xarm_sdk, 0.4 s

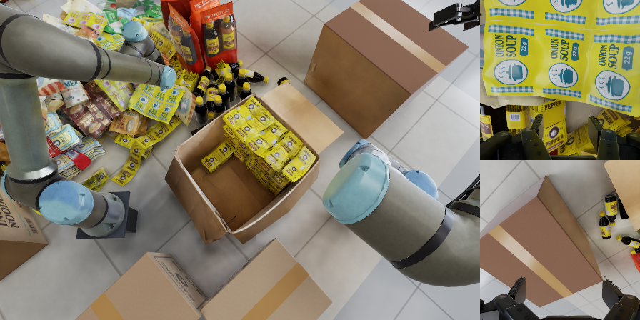R 379 -537 619, 49 2 -87, -2 100 1, 88. L 640 332 142, 19 -6 -98, 32 95 0, 54. Camera -163 5 1120, 36 -1 -93, -3 -100 -1
right.set_servo_cartesian([379.4, -537.2, 619.0, 179.3, 29.5, -179.2])
right.set_gripper_position(850)
left.set_servo_cartesian([639.6, 332.2, 141.6, -180.0, 11.6, 161.3])
left.set_gripper_position(527)

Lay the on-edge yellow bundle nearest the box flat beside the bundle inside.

left.set_servo_cartesian([643.5, 234.4, 106.1, -180.0, 4.9, 161.3])
left.set_gripper_position(522)
